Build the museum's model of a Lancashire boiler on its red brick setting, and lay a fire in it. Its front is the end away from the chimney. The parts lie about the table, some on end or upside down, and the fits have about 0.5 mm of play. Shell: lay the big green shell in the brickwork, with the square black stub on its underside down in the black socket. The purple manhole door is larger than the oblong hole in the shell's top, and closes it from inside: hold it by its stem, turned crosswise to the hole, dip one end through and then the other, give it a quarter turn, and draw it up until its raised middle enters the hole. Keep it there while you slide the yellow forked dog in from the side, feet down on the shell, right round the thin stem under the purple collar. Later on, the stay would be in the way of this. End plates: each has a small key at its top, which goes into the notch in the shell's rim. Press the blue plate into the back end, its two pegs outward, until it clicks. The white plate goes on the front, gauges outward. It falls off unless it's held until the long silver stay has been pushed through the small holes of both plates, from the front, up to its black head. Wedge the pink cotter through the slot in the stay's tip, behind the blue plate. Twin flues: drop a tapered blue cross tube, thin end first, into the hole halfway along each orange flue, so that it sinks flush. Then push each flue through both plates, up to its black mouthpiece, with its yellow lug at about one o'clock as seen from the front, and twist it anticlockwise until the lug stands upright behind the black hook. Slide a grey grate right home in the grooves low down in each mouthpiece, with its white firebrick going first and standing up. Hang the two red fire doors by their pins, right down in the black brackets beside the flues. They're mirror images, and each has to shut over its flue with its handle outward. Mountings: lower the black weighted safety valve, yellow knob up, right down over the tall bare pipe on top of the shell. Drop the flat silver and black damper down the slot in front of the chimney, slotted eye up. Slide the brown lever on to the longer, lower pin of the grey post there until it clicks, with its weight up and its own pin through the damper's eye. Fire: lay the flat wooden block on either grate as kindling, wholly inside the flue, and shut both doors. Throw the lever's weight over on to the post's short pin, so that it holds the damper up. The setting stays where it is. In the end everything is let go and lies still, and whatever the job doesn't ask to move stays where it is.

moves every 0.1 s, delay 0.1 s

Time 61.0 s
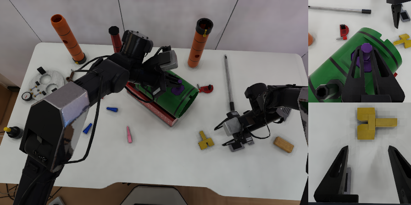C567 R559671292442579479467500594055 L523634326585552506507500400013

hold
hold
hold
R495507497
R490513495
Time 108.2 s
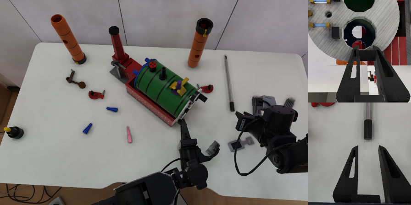C567 R580667313490569572598518496029 L527663305491499600501600501020

R498509505499501498500
R498508504499500498500
R498508504499500498500
R498506505
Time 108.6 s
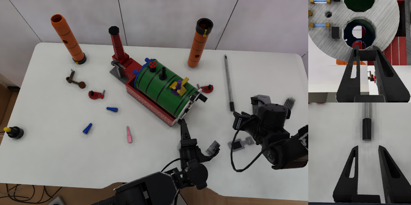C567 R580671314493571570599515495029 L527663305491499600501600501020

R497506505499500499500
R498504503
R498502502
hold
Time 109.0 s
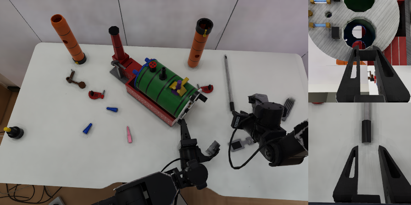C567 R580672316494571570599514494029 L527663305491499600501600501020

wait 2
R498506506500500499500
R497511512
R496515514
R497514514500500499500
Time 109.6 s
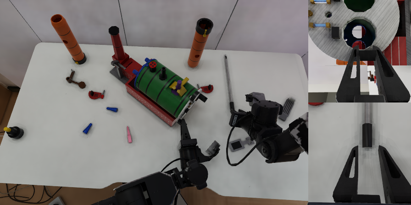C567 R579675319495571570599513494029 L527663305491499600501600501020

R498512512
R498509510
R499505506
R499501502
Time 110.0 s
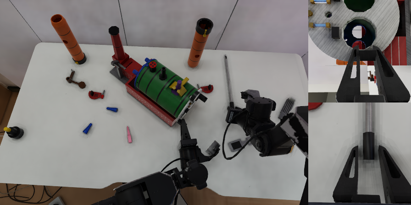C567 R579679323495572570599512494029 L527663305491499600501600501020

R499499501501500500472
R499499501501500500472
R499500500500500500486
R500499500500500500486
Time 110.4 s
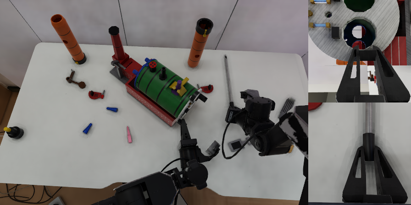C567 R578679323495572570599512494015 L527663305491499600501600501020

R500500500500500500486
R501489499
R502479497500499500490
R509473488499496498490
R515472479499493496490
R521476472498494496490
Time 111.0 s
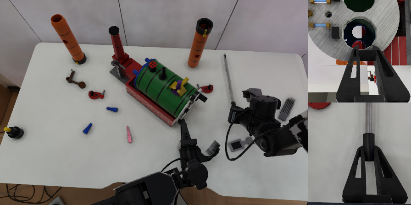C567 R579673320493573568599510499015 L527663305491499600501600501020

R522479471498494497490
R520481472499494497490
R520481472499495497490
R519481471499494497490
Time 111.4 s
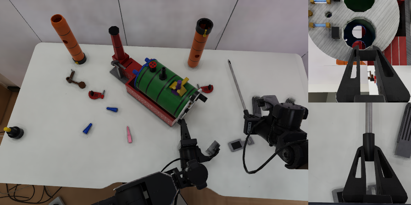C567 R586665308490575565599505509015 L527663305491499600501600501020

R519481472499494497490
R517482471499493497490
R515481469499491497490
R513483471499491498490
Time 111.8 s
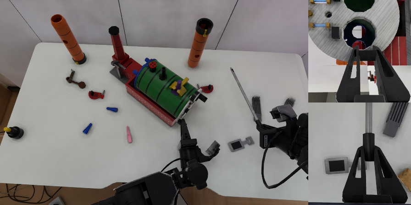C567 R591660298487577562598501519015 L527663305491499600501600501020

R509483472499489499490
R506484471499485499490
R501485475500484500490
R498487480501485501490
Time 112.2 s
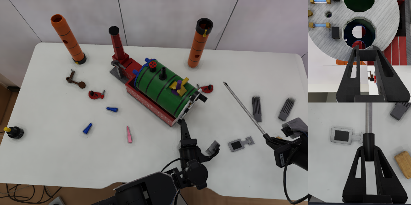C567 R593654284475580555591500542015 L527663305491499600501600501020

R494491483502484502490
R493493484503484503490
R492494485504486504490
R493495488504489504490
